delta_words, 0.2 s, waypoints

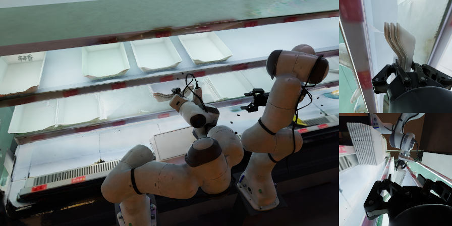R 400 832 1019, -98 -3 -17, 2 -100 1, 88. L 24 818 1068, -30 26 92, 13 96 -23, 44. Camera 1135, 0 67 74, 100 0 0

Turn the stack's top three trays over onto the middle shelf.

R open 1 L left 6 down 15 away 31 tipnear 4 cw 1 tipleft 1 close 40
